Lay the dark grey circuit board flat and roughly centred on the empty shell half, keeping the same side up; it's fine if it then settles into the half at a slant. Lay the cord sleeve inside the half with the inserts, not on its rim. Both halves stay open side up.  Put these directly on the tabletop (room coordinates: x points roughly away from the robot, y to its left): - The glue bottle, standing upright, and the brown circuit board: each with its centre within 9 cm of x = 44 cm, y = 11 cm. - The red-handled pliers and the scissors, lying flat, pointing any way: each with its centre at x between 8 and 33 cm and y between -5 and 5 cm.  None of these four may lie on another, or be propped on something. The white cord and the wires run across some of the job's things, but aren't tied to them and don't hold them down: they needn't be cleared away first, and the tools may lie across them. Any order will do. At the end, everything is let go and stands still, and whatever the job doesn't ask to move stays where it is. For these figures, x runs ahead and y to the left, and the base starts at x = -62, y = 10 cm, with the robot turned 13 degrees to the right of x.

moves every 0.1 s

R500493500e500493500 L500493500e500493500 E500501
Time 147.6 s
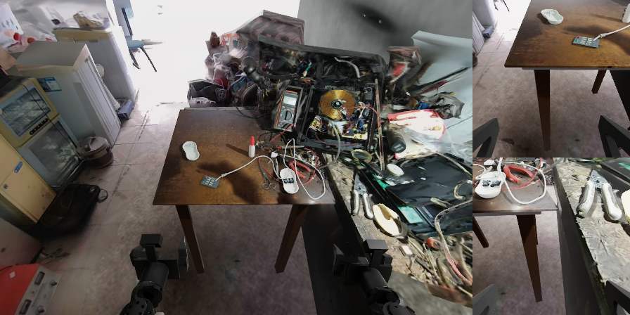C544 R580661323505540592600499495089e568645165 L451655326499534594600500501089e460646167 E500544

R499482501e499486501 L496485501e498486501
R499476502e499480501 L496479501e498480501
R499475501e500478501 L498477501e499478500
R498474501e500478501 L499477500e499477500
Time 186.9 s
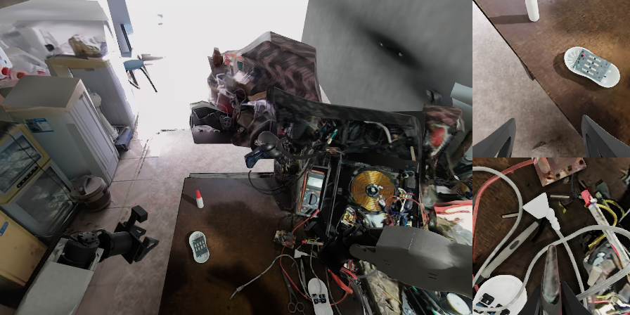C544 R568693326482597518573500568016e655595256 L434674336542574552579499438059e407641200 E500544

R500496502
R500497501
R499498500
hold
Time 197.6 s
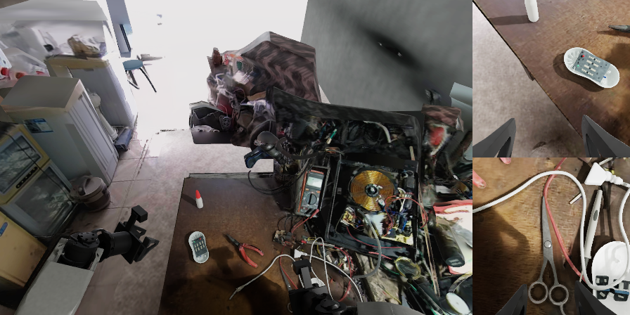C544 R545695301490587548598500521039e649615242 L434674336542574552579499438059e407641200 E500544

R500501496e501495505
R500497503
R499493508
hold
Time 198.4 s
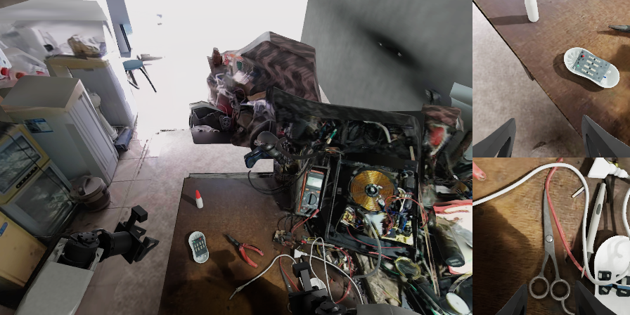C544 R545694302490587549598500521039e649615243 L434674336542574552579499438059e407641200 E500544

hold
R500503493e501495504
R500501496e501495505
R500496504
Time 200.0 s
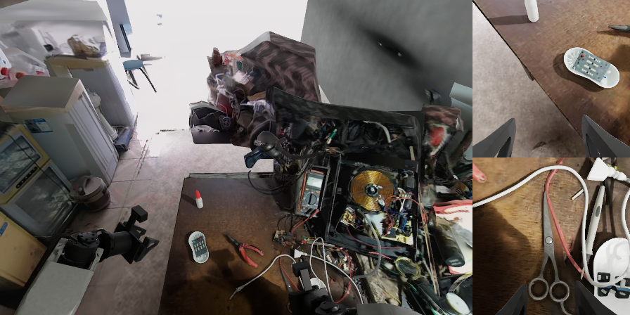C544 R545694302490587549598500521039e649615243 L434674336542574552579499438059e407641200 E500544

hold
R500502494e501495504
R500500497e501495505
R500496505
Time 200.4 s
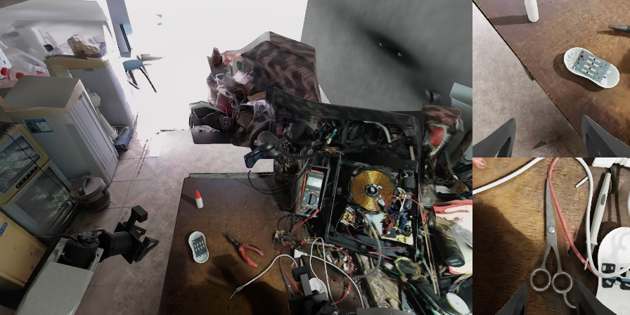C544 R545696300490587547598500522039e649615242 L434674336542574552579499438059e407641200 E500544

R500494508
R500500498e501496503
R500502493e501495504
R500501496e501495505
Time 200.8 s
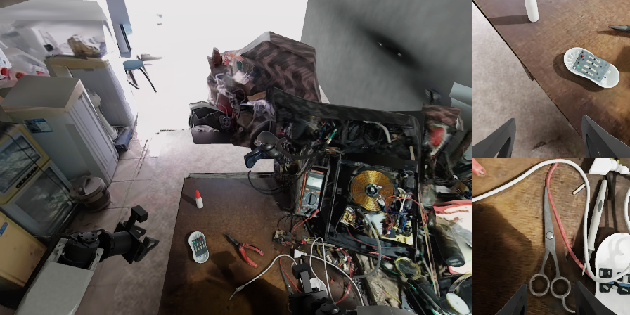C544 R545696299490588547598500522039e649615242 L434674336542574552579499438059e407641200 E500544

R500496504
R500493508
hold
R500502494e501495504
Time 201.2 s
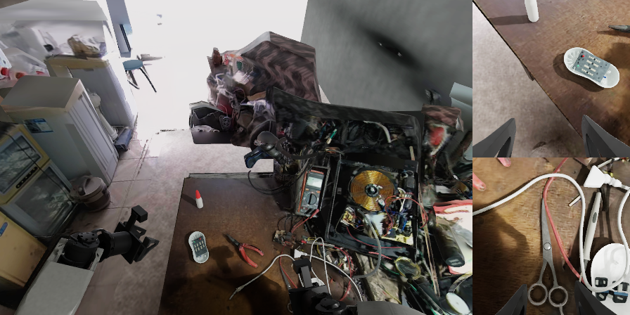C544 R545695301490587549598500521039e649615242 L434674336542574552579499438059e407641200 E500544

R499501496e501495505
R500496504
R500493508
hold
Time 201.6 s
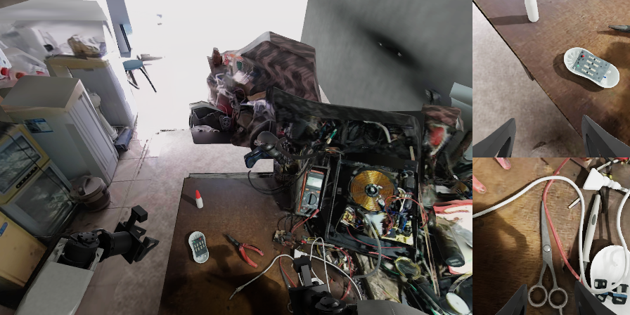C544 R545693303490586550598500520039e649615243 L434674336542574552579499438059e407641200 E500544

R499503493e501496504
R499501495e501495505
R500496503
R500493509
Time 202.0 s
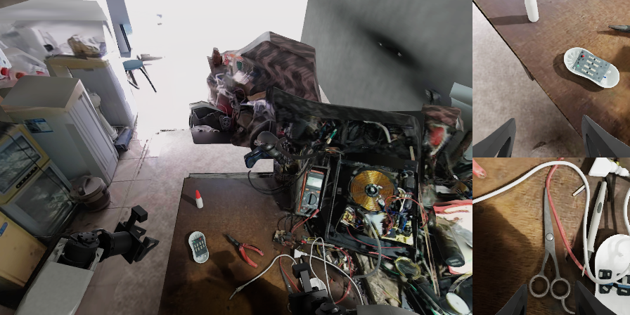C544 R545695301490587548598500521039e649615243 L434674336542574552579499438059e407641200 E500544

R500498501
R500501496
R500502494e501496504
R500500498e501494506
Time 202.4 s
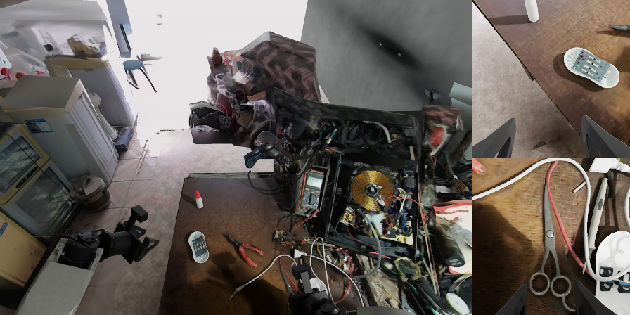C544 R545696299490588547598500522039e649615242 L434674336542574552579499438059e407641200 E500544

R500495506
R500493508
R500500497
R500505491e501496504
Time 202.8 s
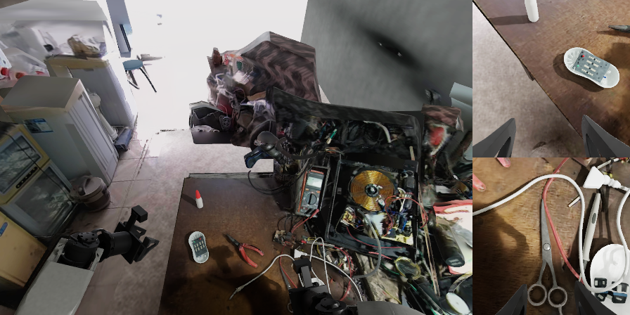C544 R545695301490587549598500521039e649615242 L434674336542574552579499438059e407641200 E500544

R499502495e501494507
R500494507
R500491512503501500500
R500500497
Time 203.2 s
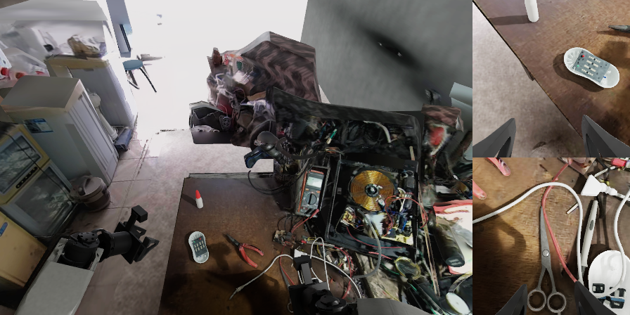C544 R545693304490586551598500520039e649615243 L434674336542574552579499438059e407641200 E500544

R500506488e501496503
R500502494e501494506
R500494507
R500491513503501500500
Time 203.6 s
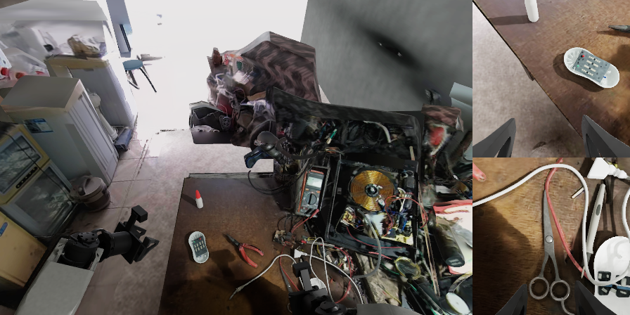C544 R545694303490586549598500521039e649615243 L434674336542574552579499438059e407641200 E500544

hold
R500505490e501496503
R500502494e501495505
R500496504
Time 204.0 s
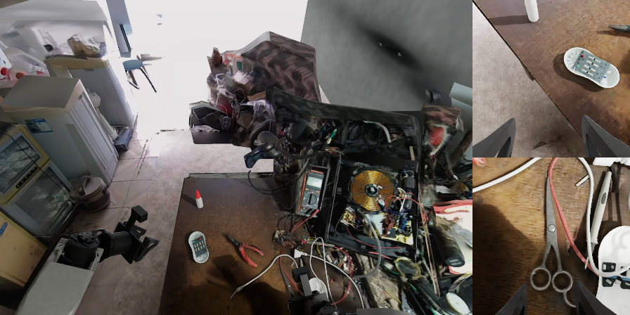C544 R545696299490588547598500522039e649615242 L434674336542574552579499438059e407641200 E500544

R500493509
hold
R500502494e501495504
R500501495e501495505
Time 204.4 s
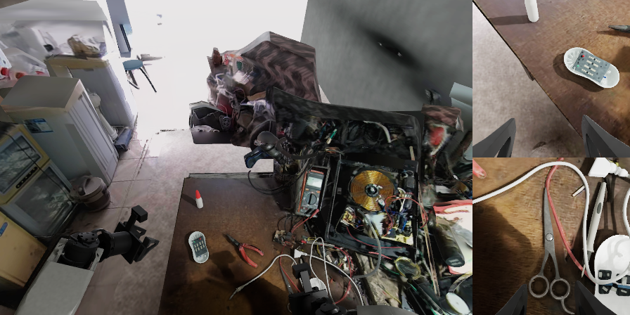C544 R545695300490587548598500522039e649615242 L434674336542574552579499438059e407641200 E500544

R500496503
R499493508
hold
R500503493e501495505
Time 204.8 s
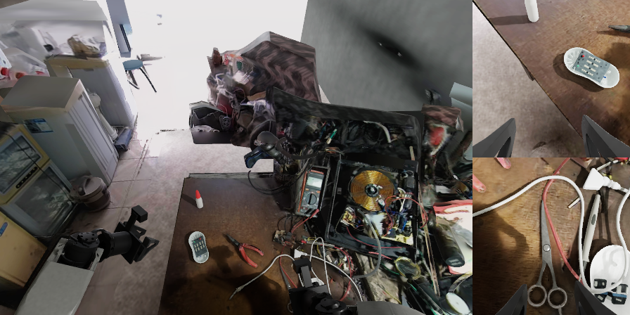C544 R545695302490587549598500521039e649615242 L434674336542574552579499438059e407641200 E500544

R500501495e501494506
R500495505
R500493510
hold
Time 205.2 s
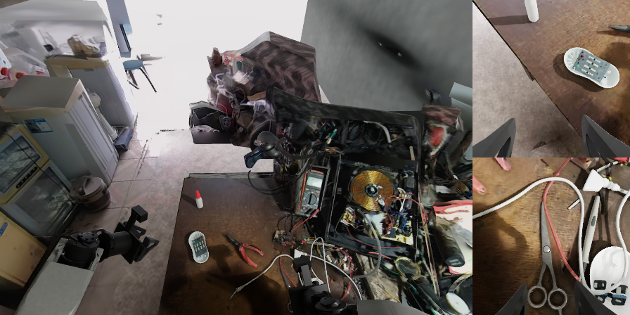C544 R545693304490586550598500520039e649615243 L434674336542574552579499438059e407641200 E500544

R500503492e501496503
R500501496e501495504
R500497503
R500494508
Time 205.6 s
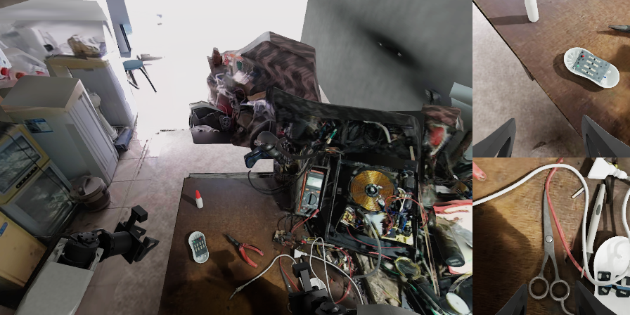C544 R545694302490587549598500521039e649615242 L434674336542574552579499438059e407641200 E500544

Re501496503
R500502494e501495504
R500501496e501495505
R500496503
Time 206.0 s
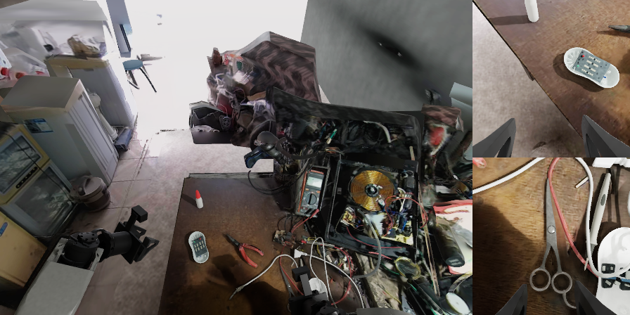C544 R545696300490587547598500522039e649615242 L434674336542574552579499438059e407641200 E500544

R500493508
Re500496503
R499503493e501495505
R499501495e501495506
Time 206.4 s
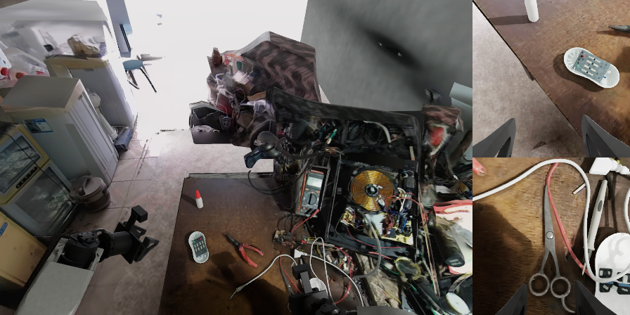C544 R545696299490588547598500522039e649615242 L434674336542574552579499438059e407641200 E500544

R500495505
R500493509
R500500498e500496503
R499507491501499500500
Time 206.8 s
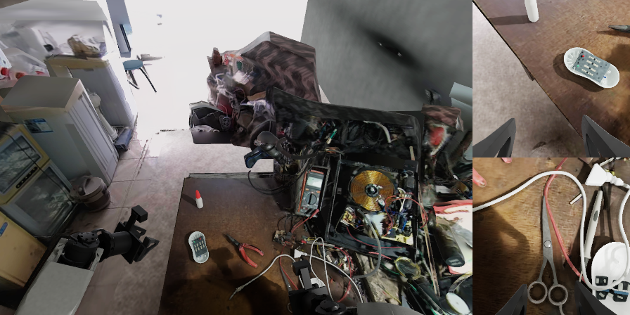C544 R545695300490587549598499522039e649615242 L434674336542574552579499438059e407641200 E500544

R500503499505500501500e500504489
R500499507508501502500e500506485
R500502502507501502500
R500508494505499502500
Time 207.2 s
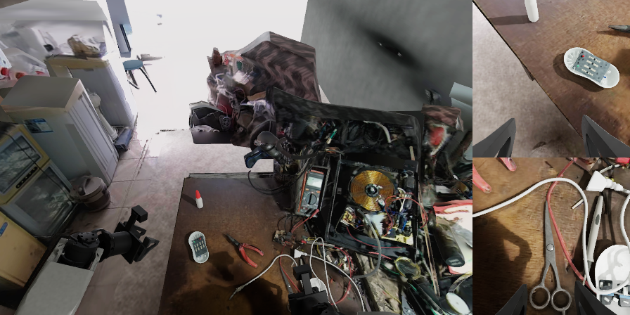C544 R544695302488582556598500522039e649616239 L434674336542574552579499438059e407641200 E500544

R501505499505500501500
R502501503504500500500
R501499503e499502494
R501498503e499501494
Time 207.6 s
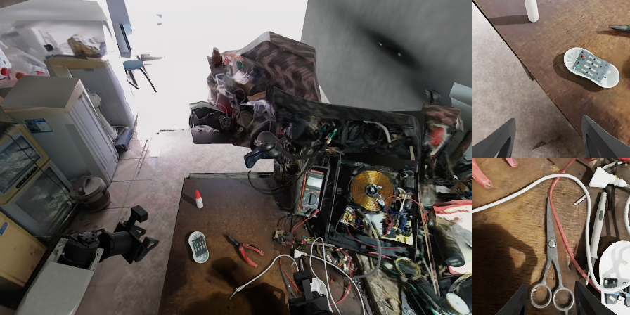C544 R544697301487579560598500522039e649617237 L434674336542574552579499438059e407641200 E500544

R500498501
R500500499
hold
R501498502
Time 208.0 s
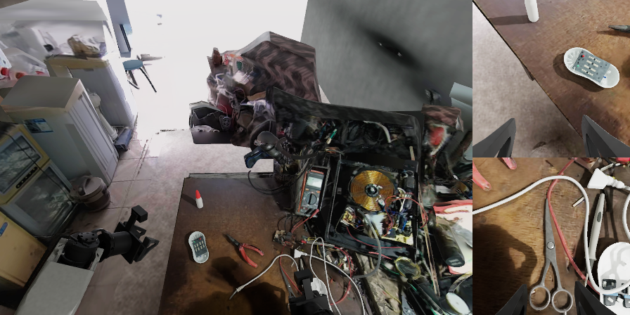C544 R544697301487579560598500522039e649617237 L434674336542574552579499438059e407641200 E500544

R500498501
hold
hold
R501498501
R501498501
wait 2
R498507507
R497516514
R497520518
R494517516500500501500e487512499
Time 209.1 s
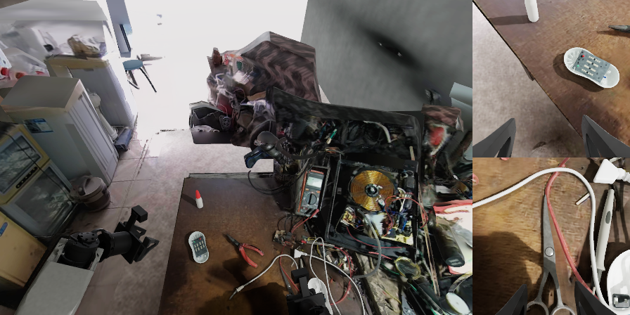C544 R544703304487580559598500522039e646620237 L434674336542574552579499438059e407641200 E500544

R495512514e489511496
R497510510
R497512500
R498508500
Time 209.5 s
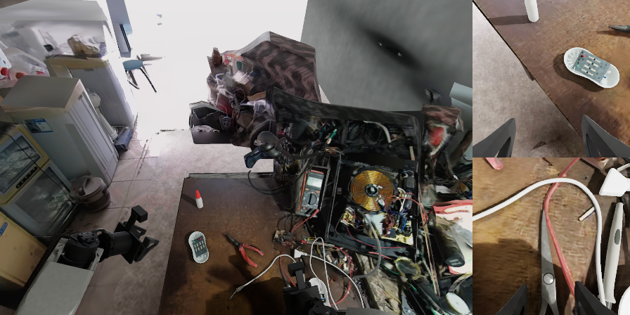C544 R543707310486579560598500522039e643624237 L434674336542574552579499438059e407641200 E500544

R498504503
R498502503e496505495
R498502502e496504494
R500503498
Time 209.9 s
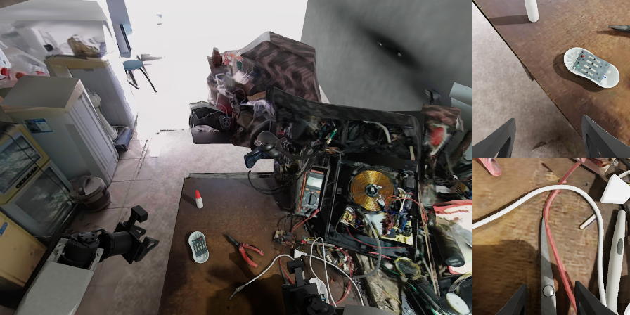C544 R543708312486578561598500522039e642625236 L434674336542574552579499438059e407641200 E500544

R500502495
R500501496
R500501497
R500500497
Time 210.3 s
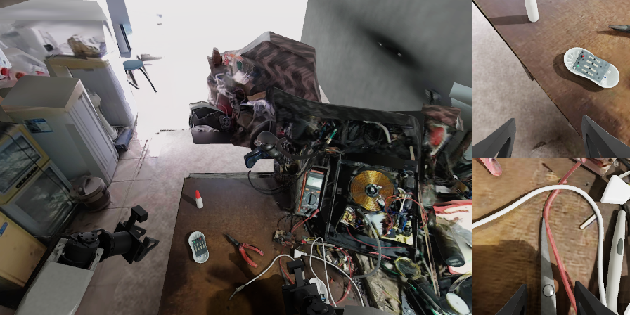C544 R543708312486578561598500522039e641625236 L434674336542574552579499438059e407641200 E500544

R500500497
R500500498
R500500498
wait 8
R499500499
R500500499500500500461
R500500499500500500461
R503499501500501499475
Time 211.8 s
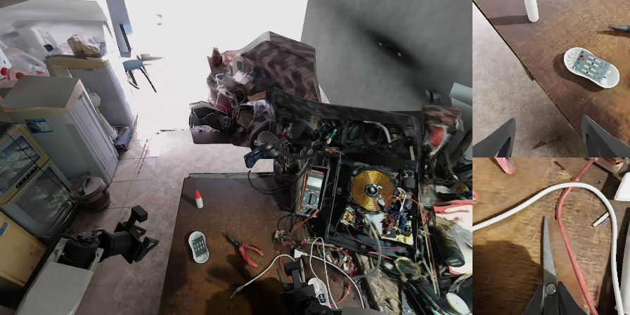C544 R540708311484578560597502523012e641626236 L434674336542574552579499438059e407641200 E500544

R504499502500501499490
R504499502500501499490
R504499502500501499490
R504490502
R504480502
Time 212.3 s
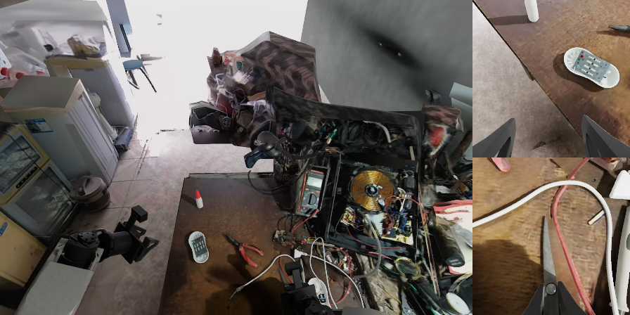C544 R542708310487579559598500522012e641625236 L434674336542574552579499438059e407641200 E500544

R501474502e506496492
R495471505e504498491
R491478503502499503490
R490488500502499503490
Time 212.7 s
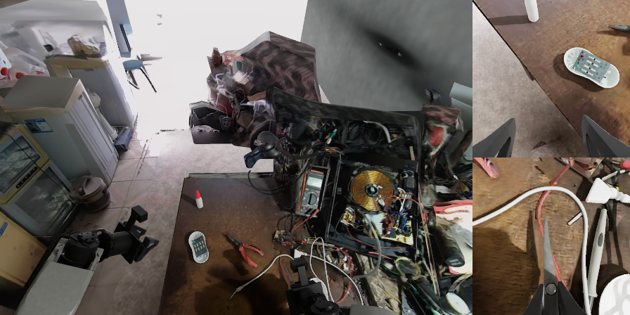C544 R545703310489580558598499521012e644624233 L434674336542574552579499438059e407641200 E500544

R492490504502499503490
R492490505502499503490
R492489506503499502490
R491489506503499502490
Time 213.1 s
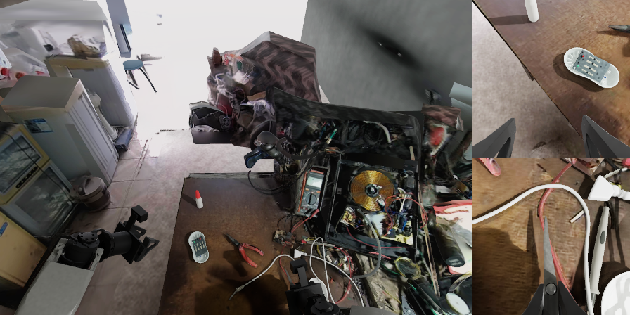C544 R544703310488580558598499521011e644624233 L434674336542574552579499438059e407641200 E500544

R494492504
R496495503
R498496502
R498497501
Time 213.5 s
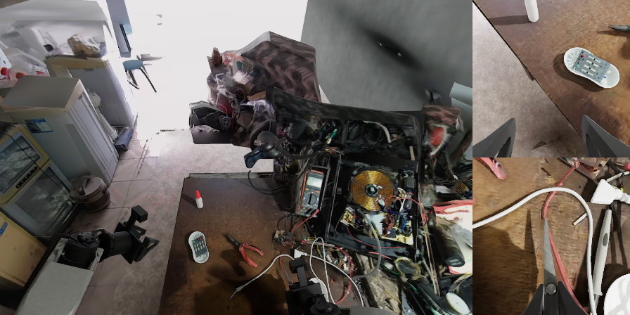C544 R544702310487580559598499522011e643624233 L434674336542574552579499438059e407641200 E500544

R499497501
R500497501
R499498501
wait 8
R490497498500489500490
R480497497500477500490
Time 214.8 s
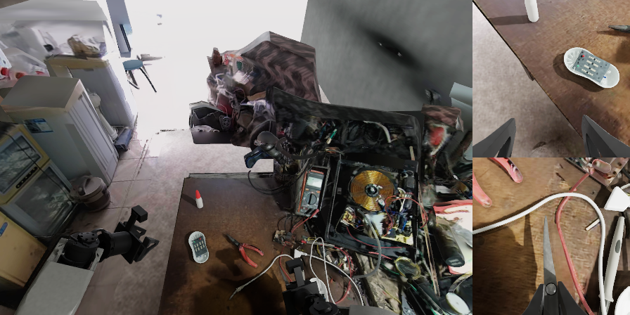C544 R539701309479579557595502532011e644624235 L434674336542574552579499438059e407641200 E500544

R477496498500471499490
R480494502501471499490
R480493503501470499490e502489518
R480494504501470499490e499490520
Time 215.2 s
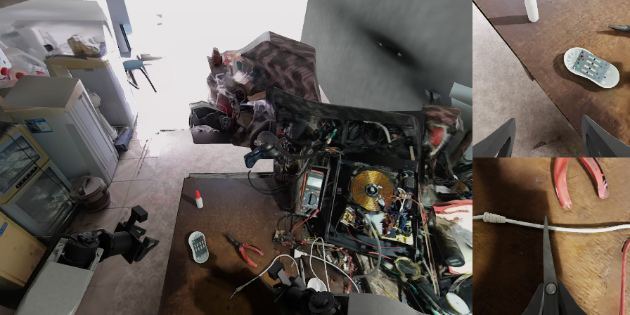C544 R528700306457579544575503566011e645620241 L434674336542574552579499438059e407641200 E500544

R479496502501471499490
R477496500501471499490
R477495504502471499490
R476494506502470500490
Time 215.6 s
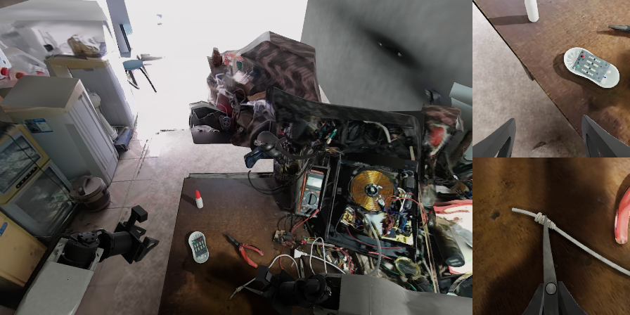C544 R518700304442579519535503594011e643616253 L434674336542574552579499438059e407641200 E500544

R484502508502471500490
R491510508502472500490e484497525
R498514508502480499490e486503513
R499515505501488500490
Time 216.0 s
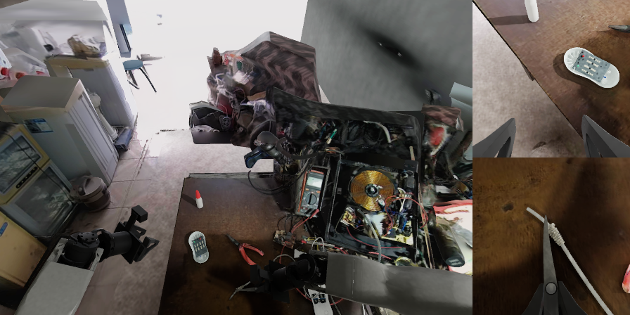C544 R516703307438579502502499600011e638614262 L434674336542574552579499438059e407641200 E500544

R499513497499495500490
R500510498
R499506499e497508492
R499504500e497509490
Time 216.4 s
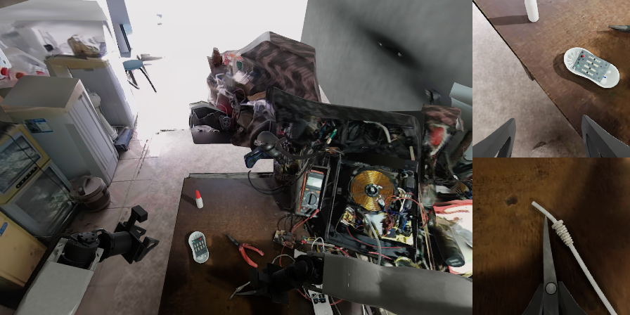C544 R515706307438578499498499600011e636616263 L434674336542574552579499438059e407641200 E500544

R500504497499500500522
R502504493498500499522
R501501497499500499518
hold
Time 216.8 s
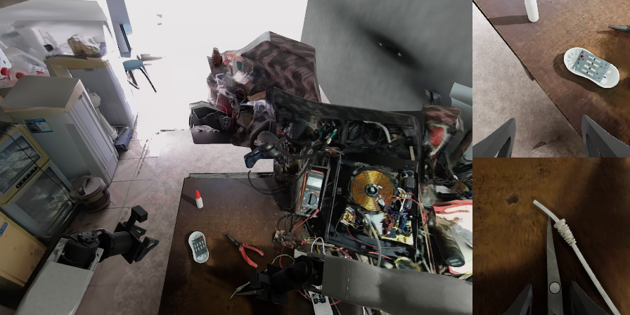C544 R515707306438578498498501600031e635618261 L434674336542574552579499438059e407641200 E500544

hold
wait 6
R500494500
R500489500
R501480500500502500500
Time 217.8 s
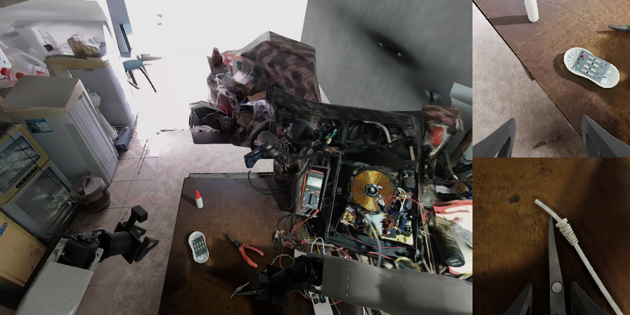C544 R515707305439579498498501600031e636617261 L434674336542574552579499438059e407641200 E500544

R500472499500503501500
R508459504500514500500
R516452507499524498500
R539467507498527498500e530493458
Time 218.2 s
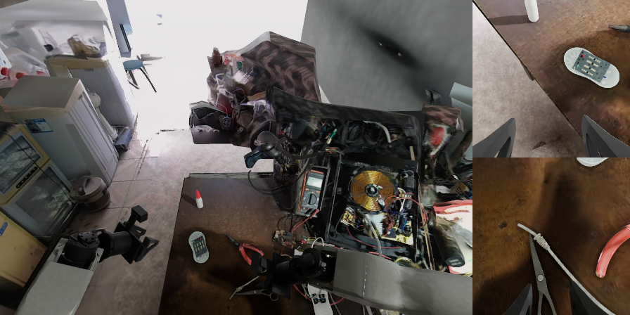C544 R517689310439579512520500598031e642614255 L434674336542574552579499438059e407641200 E500544

R559491504497527497500e532492450
R575507504495530496500e534488447
R582507506495532496500e534482449
R582504510496532496500e530479455
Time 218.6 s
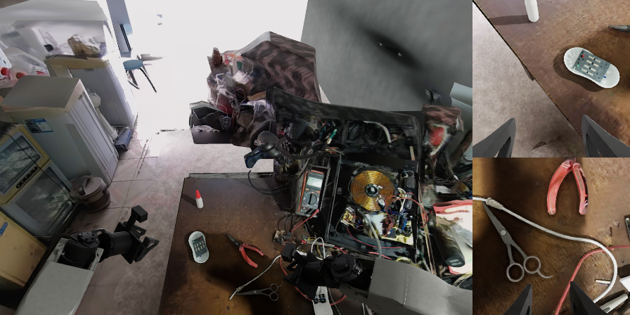C544 R542689315451582530556503583031e653611240 L434674336542574552579499438059e407641200 E500544

R576503508497530497500
R571503508497529497500
R567502508497528498500
R564502509497527498500
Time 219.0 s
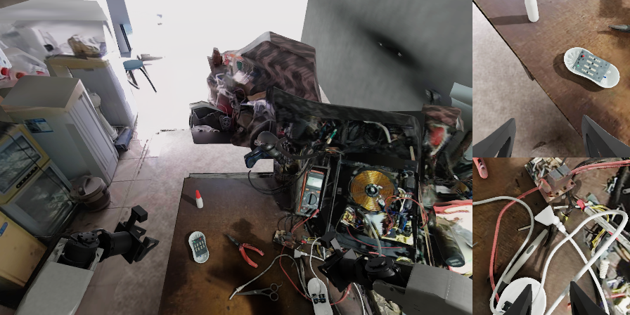C544 R569689321470584544584502554031e660604229 L434674336542574552579499438059e407641200 E500544

R563503510498526498500
R540512511498522498500
R519521512498518498500e487522495
R501515508499509500500e487522498
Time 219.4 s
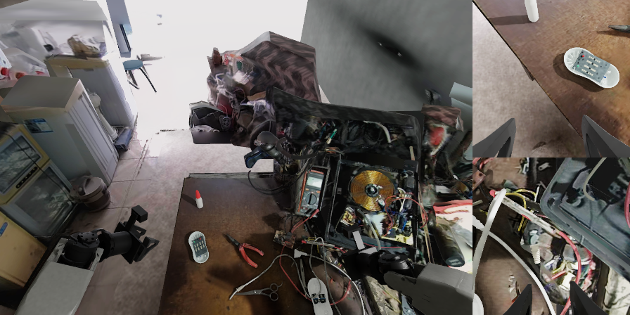C544 R586692328487585550596498527031e661604226 L434674336542574552579499438059e407641200 E500544

R490509497499502502500
R494503494
R503499500
R503497501
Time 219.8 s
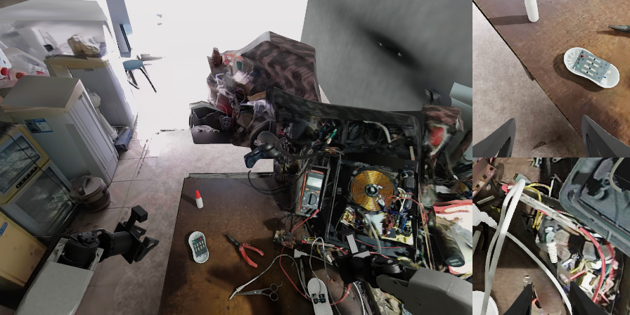C544 R582695325485586549596501527031e659608225 L434674336542574552579499438059e407641200 E500544

R502497501
R502498501
hold
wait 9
R498508506500498500500
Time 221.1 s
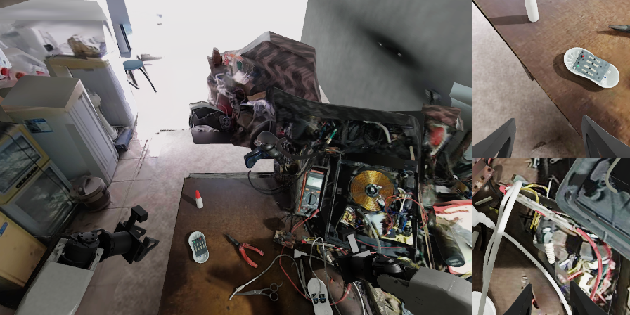C544 R583695326485586549596501527031e658608225 L434674336542574552579499438059e407641200 E500544

R496517512500497499500
R498514511
R492511508499498501500
R493511507499497501500
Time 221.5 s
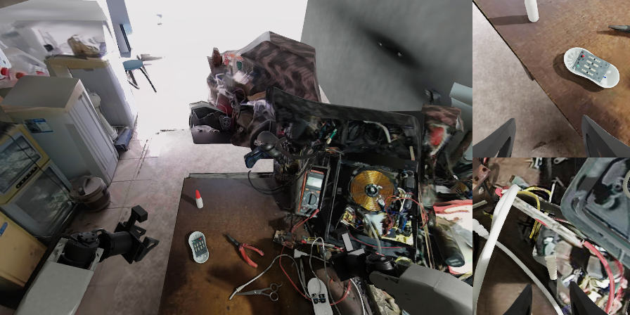C544 R581700330483586549595502530031e656611227 L434674336542574552579499438059e407641200 E500544

R497511509
R500507506
R497505503
R496506503
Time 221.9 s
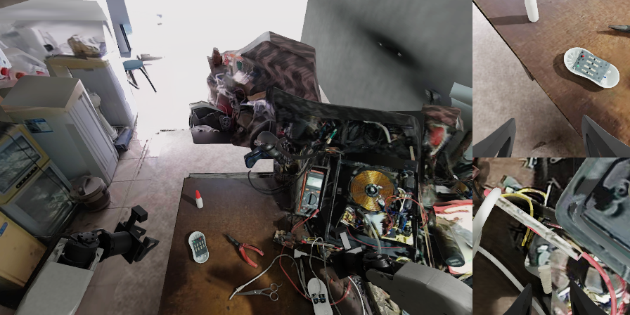C544 R582704332484586549595501530031e654613229 L434674336542574552579499438059e407641200 E500544

R497507504
R498505503
R498504503
R497505503
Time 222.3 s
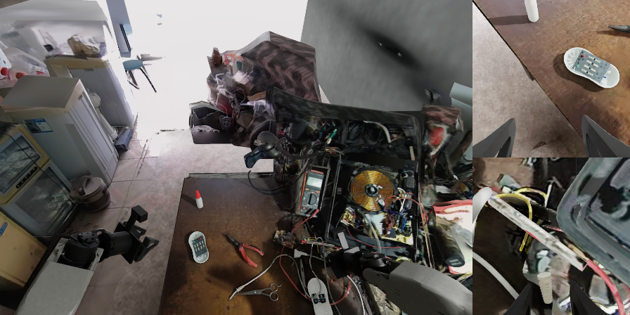C544 R581706333484586548595501530031e653615230 L434674336542574552579499438059e407641200 E500544

R498503502
R497502501
R498502501
R498502501
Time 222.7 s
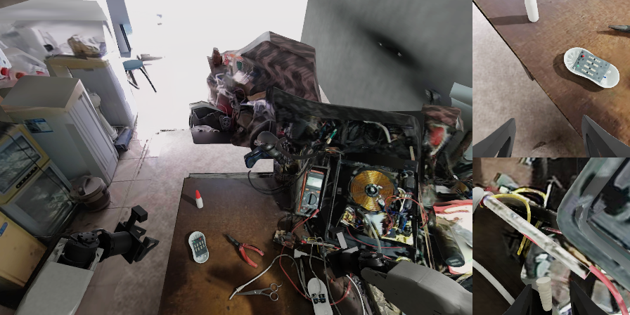C544 R581707334484586548595500530031e652616230 L434674336542574552579499438059e407641200 E500544

hold
hold
hold
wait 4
R498499499500499500490
